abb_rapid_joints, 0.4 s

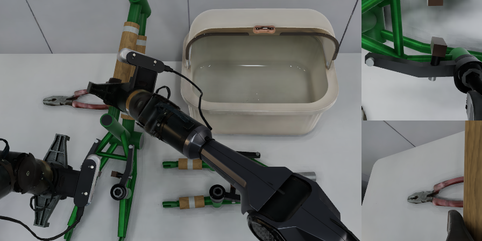R joints 48 151 -136 -27 25 72, 502 180 171, 67 51 -54, 13 -79 -59, 32. L joints -8 88 -40 -2 26 94, 303 263 130, 34 -7 -94, -92 17 -35, 10. Camera -13 -8 852, 54 6 -84, 3 -100 -5
T_ROB_R: MoveAbsJ [47.7,150.6,-136.1,-27.1,24.9,72.5], vmax, fine, tool0;
T_ROB_R: g_MoveTo 32.4;
T_ROB_L: MoveAbsJ [-7.7,88.1,-40.3,-1.5,25.5,94.3], vmax, fine, tool0;
T_ROB_L: g_MoveTo 10.2;

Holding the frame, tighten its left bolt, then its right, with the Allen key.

T_ROB_R: g_MoveTo 0.0;
T_ROB_L: MoveAbsJ [-8.1,88.8,-41.3,0.3,26.3,113.6], vmax, fine, tool0;
T_ROB_L: g_MoveTo 0.0;
